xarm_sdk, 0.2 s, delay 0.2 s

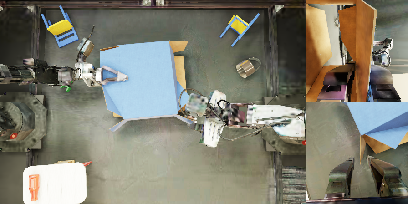R 6 -117 118, -3 54 -84, 95 -25 -19, 25. L 133 86 143, 2 -100 0, 1 0 100, 3. Camera -11 -10 848, 10 1 -99, 1 -100 -1
right.set_servo_cartesian([5.9, -117.1, 118.4, -167.1, -30.2, 68.4])
right.set_gripper_position(408)
left.set_servo_cartesian([132.7, 85.9, 143.2, 90.1, 0.4, 1.2])
left.set_gripper_position(42)

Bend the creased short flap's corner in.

right.set_servo_cartesian([5.7, -116.2, 117.5, -166.6, -30.0, 67.7])
right.set_gripper_position(16)
left.set_servo_cartesian([132.3, 85.8, 143.2, 90.1, 0.3, 1.1])
left.set_gripper_position(0)
